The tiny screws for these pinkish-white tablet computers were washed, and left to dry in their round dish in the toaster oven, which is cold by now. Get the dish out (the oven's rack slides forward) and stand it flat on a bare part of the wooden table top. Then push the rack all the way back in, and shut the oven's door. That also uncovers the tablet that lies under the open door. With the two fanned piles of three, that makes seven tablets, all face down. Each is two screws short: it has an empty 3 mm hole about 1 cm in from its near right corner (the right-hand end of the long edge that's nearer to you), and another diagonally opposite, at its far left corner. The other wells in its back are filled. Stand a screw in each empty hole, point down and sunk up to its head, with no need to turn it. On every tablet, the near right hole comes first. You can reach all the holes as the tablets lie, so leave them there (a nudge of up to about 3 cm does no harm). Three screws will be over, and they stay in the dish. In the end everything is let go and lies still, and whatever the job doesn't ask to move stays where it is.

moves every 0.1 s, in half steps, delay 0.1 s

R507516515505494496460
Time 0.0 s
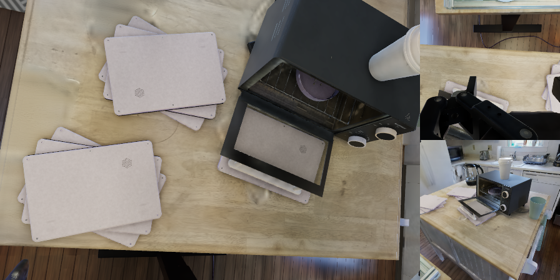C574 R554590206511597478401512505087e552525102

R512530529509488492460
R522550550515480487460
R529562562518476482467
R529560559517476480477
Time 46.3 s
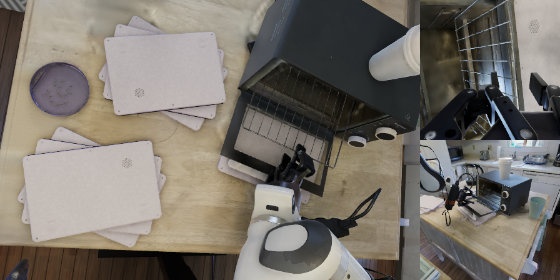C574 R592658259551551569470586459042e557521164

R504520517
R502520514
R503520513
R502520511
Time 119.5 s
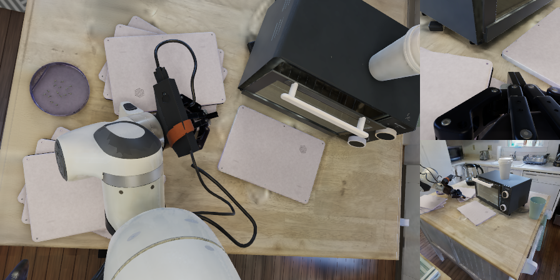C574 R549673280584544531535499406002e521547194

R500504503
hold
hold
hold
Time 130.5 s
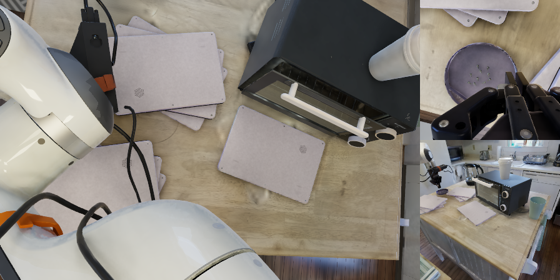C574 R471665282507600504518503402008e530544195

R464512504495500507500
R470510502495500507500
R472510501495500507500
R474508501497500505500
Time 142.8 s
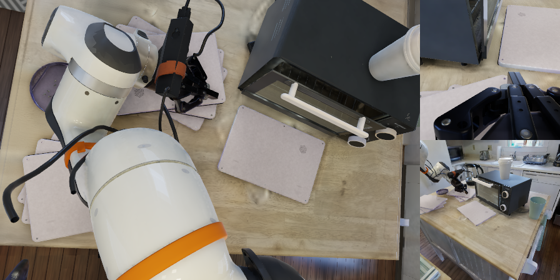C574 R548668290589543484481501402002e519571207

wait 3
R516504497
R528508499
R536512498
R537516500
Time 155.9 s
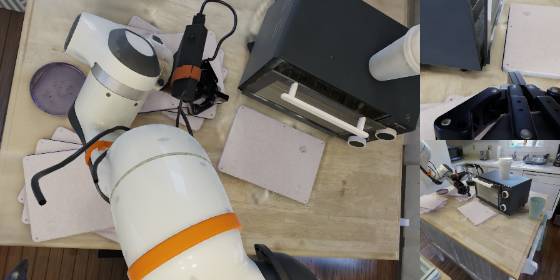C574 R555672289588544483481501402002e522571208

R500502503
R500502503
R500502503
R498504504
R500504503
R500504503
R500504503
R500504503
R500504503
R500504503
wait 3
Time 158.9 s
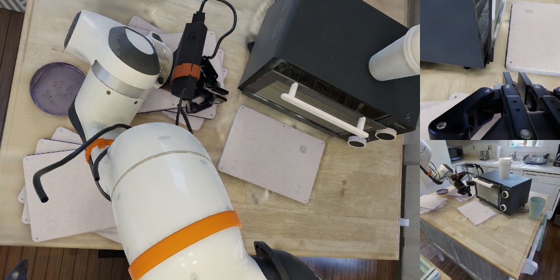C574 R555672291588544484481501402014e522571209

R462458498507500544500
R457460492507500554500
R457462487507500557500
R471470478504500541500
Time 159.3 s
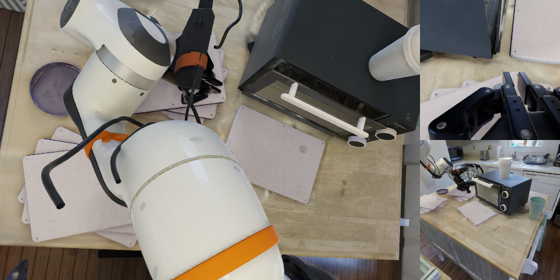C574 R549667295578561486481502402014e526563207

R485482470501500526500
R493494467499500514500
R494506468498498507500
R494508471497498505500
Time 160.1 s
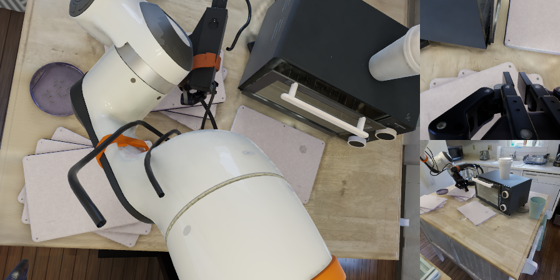C574 R546665293569572487481501402014e531555203

R500498494
hold
hold
R501502504
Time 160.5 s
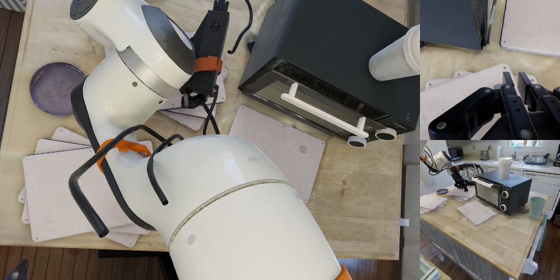C574 R546664291568572487481500402014e531553202

R501502504
R501502504
R501502504
R501502504
R501504504
R501504504
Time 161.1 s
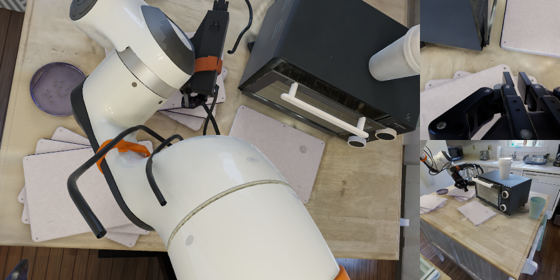C574 R546664291568572487481500402014e531553202

R476498502504502507494
R449490502505502515494
R423490500507502520500
R407486498508502525500
R400486497508504528500
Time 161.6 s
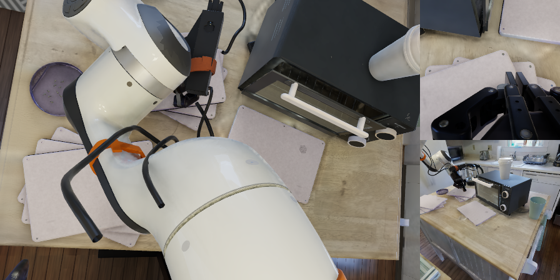C574 R539665292563577488481500402008e531552202

R425488496507504520500
R427492494507504520500
R422496495508506522500
R410498493508506525500
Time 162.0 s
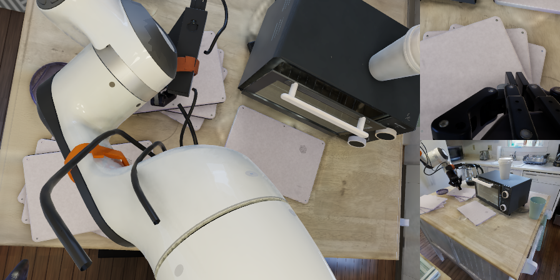C574 R526664292553584490481501402008e530550200

R433496492507506520500
R430494492507506520500
R424494491507508523500
R411496489507508526500
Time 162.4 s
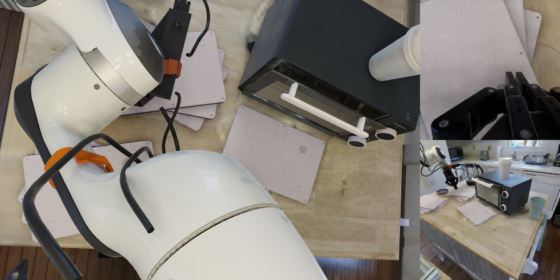C574 R516665292545589492480502402008e530550199

R433494489505506522500
R431494488505506522500
R427494489507508523500
R415496486507508526500
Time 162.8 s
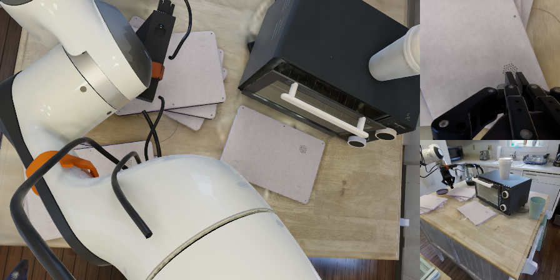C574 R502665292533594495479502402008e529549199

R434494485504508520500
R433494484504506520500
R426494484504506523500
R420496484504508526500
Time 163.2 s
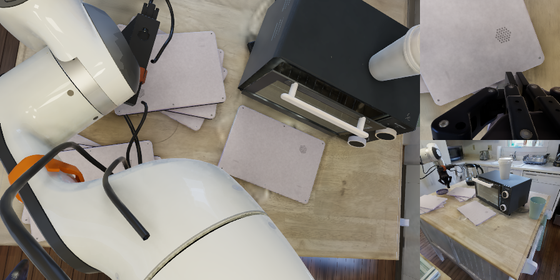C574 R490666292521598497477502403008e529549199

R436496484504506520500
R444500484503506519500
R451502486503506516500
R456504485502506514500
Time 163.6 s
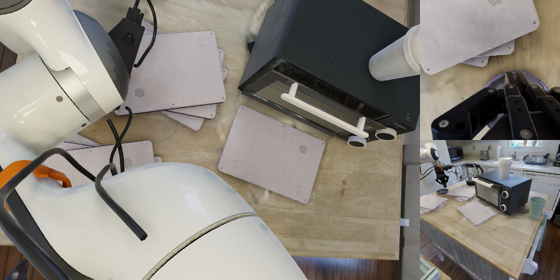C574 R480666291511599499476502403008e529549199

R463504487500506513500
R467506489501506510500
R472506489499506508500
R474506491499506508500
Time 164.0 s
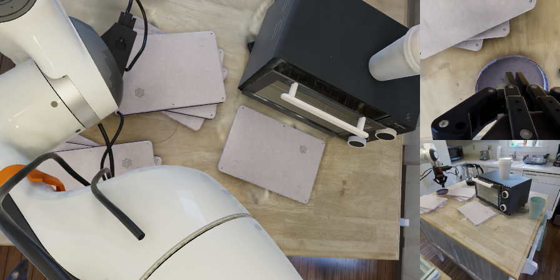C574 R475666291506600500475502403008e529549199

R475508490499504508500
R477508491499504508500
R477508491499504508500
R482506492500504506500
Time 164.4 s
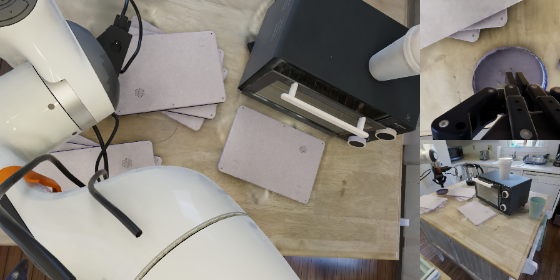C574 R471667290502600501474502403008e529549199

R488504492
R492502491
R495502491
R495502491
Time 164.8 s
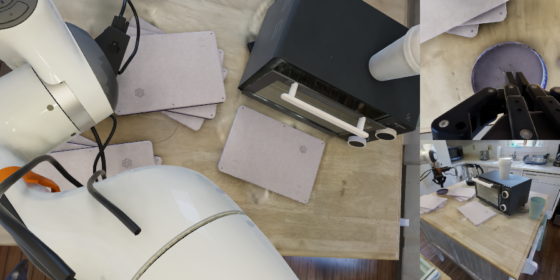C574 R470667290501600501474502403008e529550199

R496502493
R499500496
hold
hold
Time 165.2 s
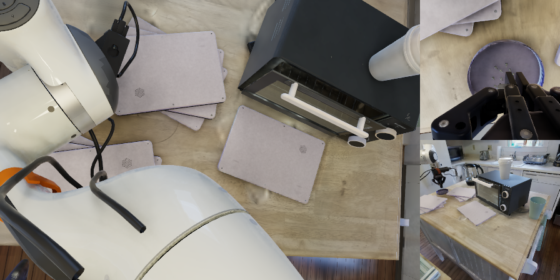C574 R469667289500600501473500404008e529550199

hold
hold
R507522499
R511540498
R514552498
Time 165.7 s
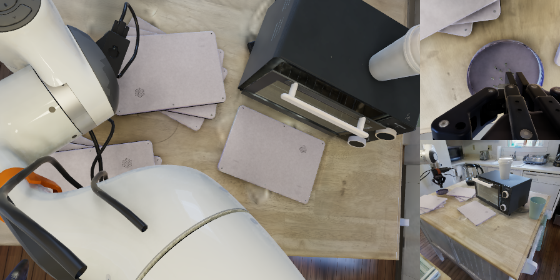C574 R469668289499600500472500404008e530550200

R516554500
R514544504
R511534507
R507526508
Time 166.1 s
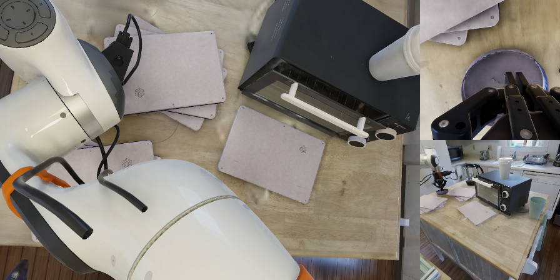C574 R470675288499600500472499404008e530552201

R507522508
R507520508
R508518509
R508516509
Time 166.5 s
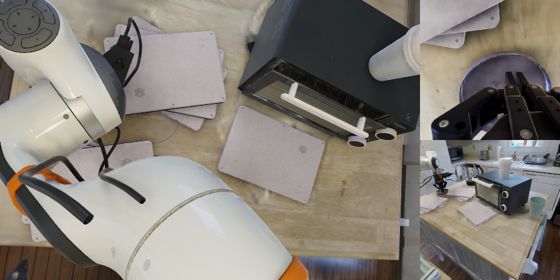C574 R470678287498600500472499404008e530553202

R506512510
R506510510
R506508510
R506508510
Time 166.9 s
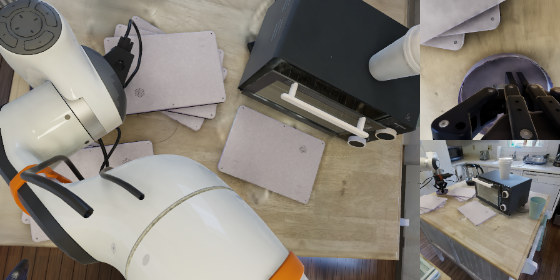C574 R470680287498600500472499404008e529554202

R506508510
R506508510
R506508510
R506506510
R503506510
R501504507
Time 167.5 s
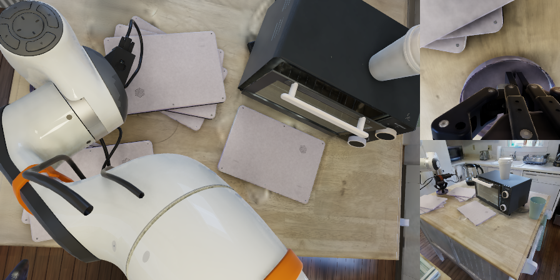C574 R471681288499600500472500404008e529554203

R497504505
R495502504
R495502504
R498500504
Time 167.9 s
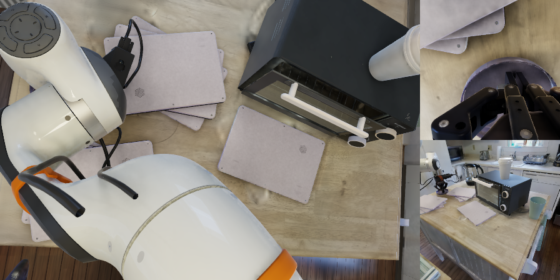C574 R471681288500600501473501404008e529555203

R498500504
R500502506
R498502504
R500502503
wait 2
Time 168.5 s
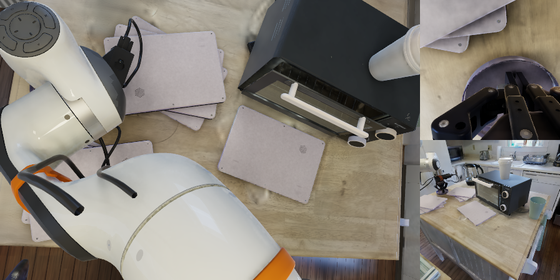C574 R471681289500600501473501404008e529555203

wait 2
R500502500500500500492
R500502500500500500492
R500502500500500500494
hold
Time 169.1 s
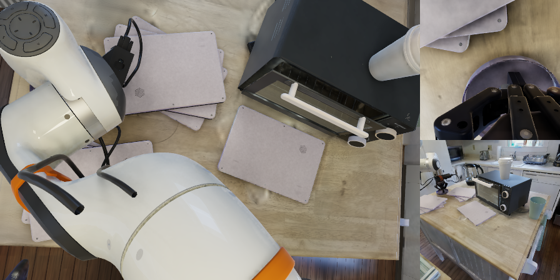C574 R471681289500600501472501404002e529555203

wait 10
R502476499
R502450499
R530422485502496493498
R558398469505492488498
R586410450504488480498
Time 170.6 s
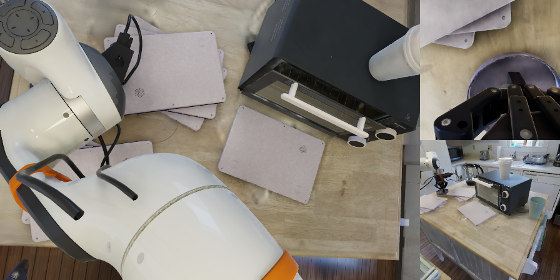C574 R471680290500600502473502404002e529555203

R605432431505486478498
R615456420503486476498
R594472428501488483498
R590478430503488485498
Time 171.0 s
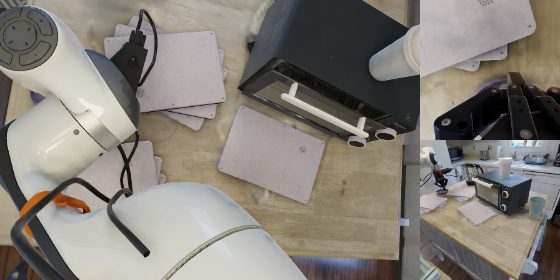C574 R483671286510599507479509403002e531545196

R590478433504488483498
R600478433506486482498
R581476441505490485498
R580474439507490486498
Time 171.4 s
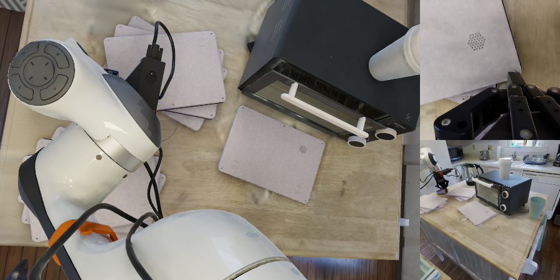C574 R495671280519598509487512402002e533539191

R583474437507488484498
R592474432506488482498
R574476439504490486498
R576476438505490488498
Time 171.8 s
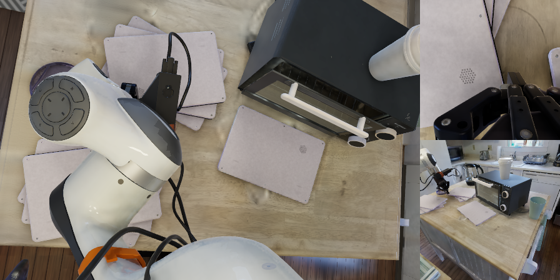C574 R504671276526596513493515401002e535536187

R581476438505490485498
R592476432506490482498
R573478440504492486498
R574476439504492486498
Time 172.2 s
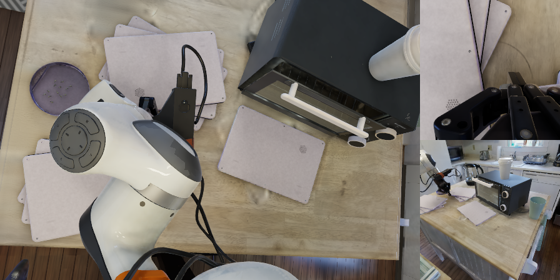C574 R517671270535592516501517402002e537532182

R579476438505490485498
R589478435506488482498
R571478442505492488498
R571478439502492487498
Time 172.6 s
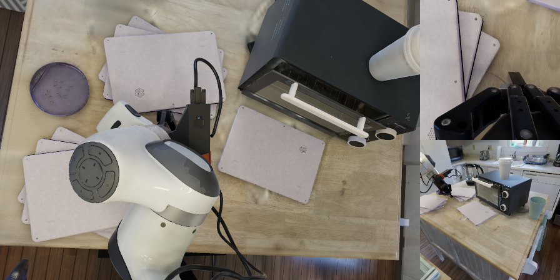C574 R527671266542589520507519402002e539529179

R576478438504492486498
R586478434504490483498
R571478442502492487498
R573478440501492486498
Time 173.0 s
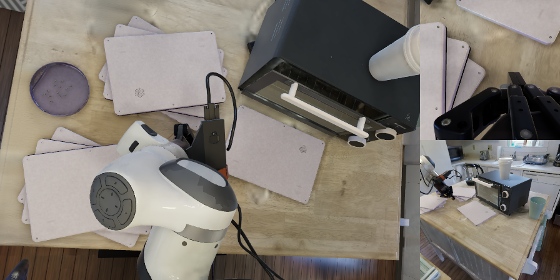C574 R537671260548585524514519403002e541527176

R577478439503492485498
R589478435504492480498
R574478442503494485498
R578476441501496483498
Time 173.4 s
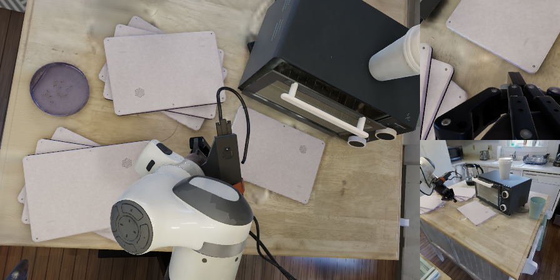C574 R549671254554580527521519404002e543525173

R584474441502494480498
R596474436503494476498
R578476444503496482498
R580476442503496482498
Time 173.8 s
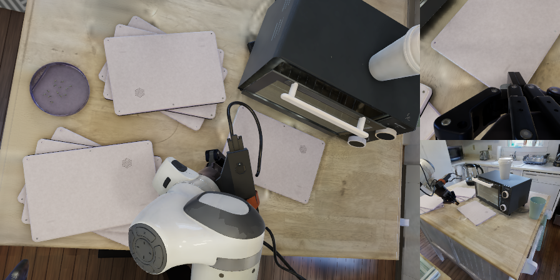C574 R559671249560574530527517405002e545524171

R585474443502494480498
R594474438502494477498
R577476445501496483498
R578476444503496482498
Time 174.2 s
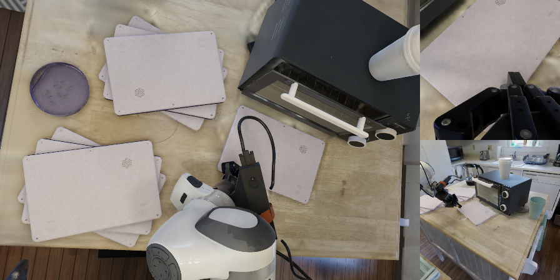C574 R569671244565569533532514406002e546523169

R581474444503496479498
R591474438503496476498
R574478445500498482498
R575478443500496482498
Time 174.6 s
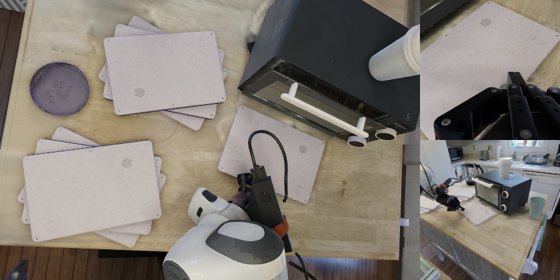C574 R581670238571561535537510408002e548523169

R579476445502496480498
R590476442502496477498
R572480446501498483498
R566488448501498483498
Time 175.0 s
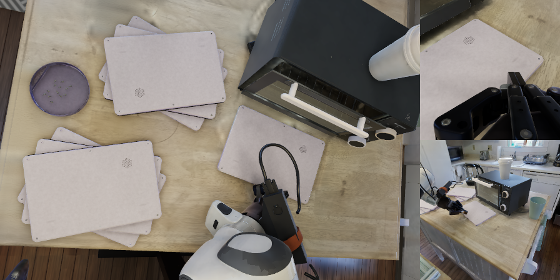C574 R592669233575554538541506409002e550523169

R559496455501498483498
R554500456500500484498
R551506459500500487498
R544504462501500489498
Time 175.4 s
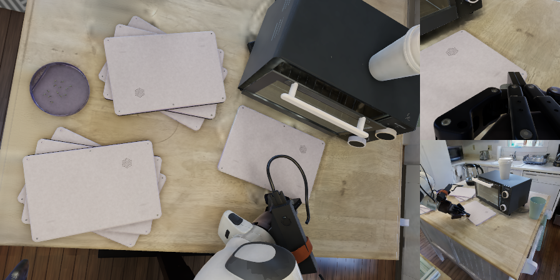C574 R600670229578548540544503410002e551524171

R539502466502500490498
R534500469501502492498
R525496474500502494498
R517498477
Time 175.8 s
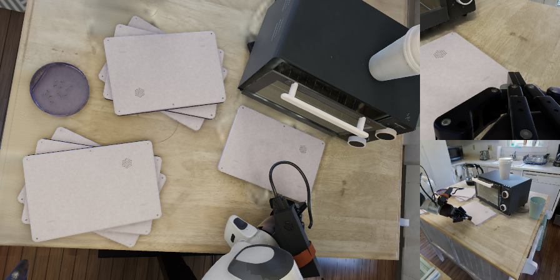C574 R605671227579545540545501411002e551525175

R513502481
R511504482
R511504482
R510502487
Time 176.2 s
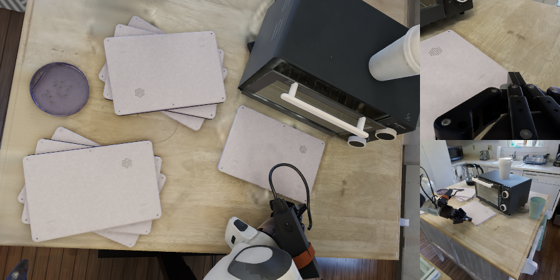C574 R605673226580545540545500411002e551526177

R509500489
R509496492
R508492493
R506492492
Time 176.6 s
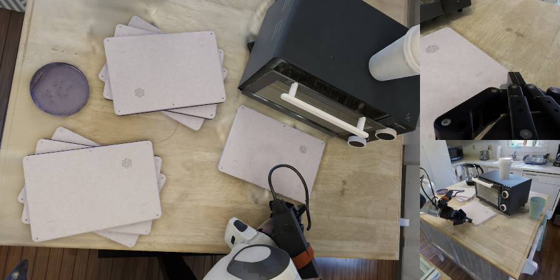C574 R606674225580545540545500411002e551527178

R506490492
R505492490
R504494489
R502494490
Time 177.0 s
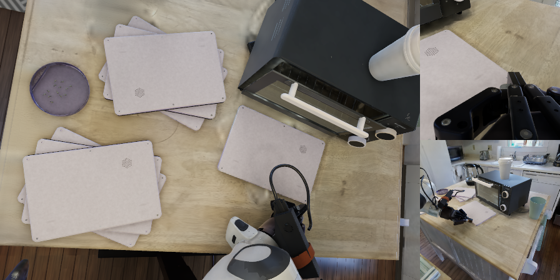C574 R606674225580544540544500410002e551527179

R499494493
R498494494
R497494497
R497494500
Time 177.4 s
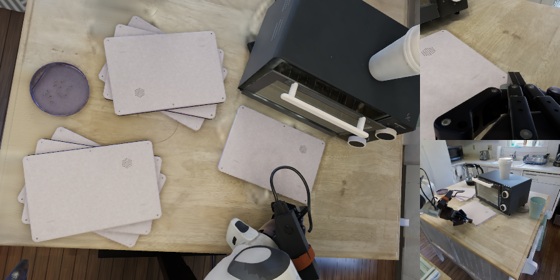C574 R607674224581544540544500410002e551527178

R498494501
R498496501
hold
hold
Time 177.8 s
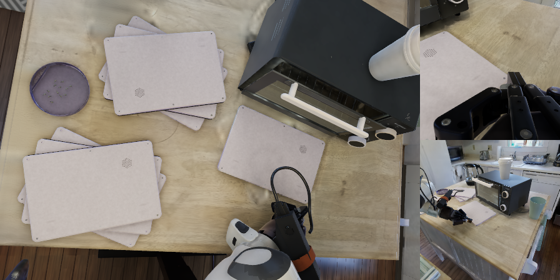C574 R606673224580544540544501410002e552527177

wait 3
R513506510
R523510517
R528512523
R532514528
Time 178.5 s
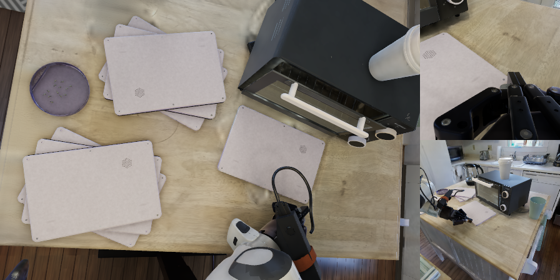C574 R607673225581544540544501410002e552527177

R531518526
R526522525
R520524520
R514526517
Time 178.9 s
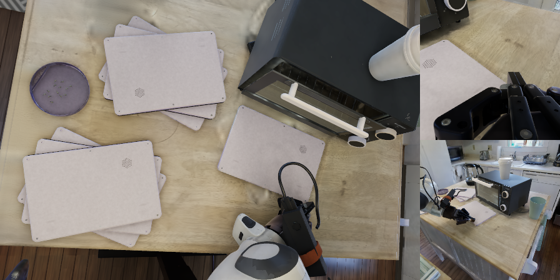C574 R610672227581543540544502410002e553527178

R510528512
R509526511
R508524509
R508522509
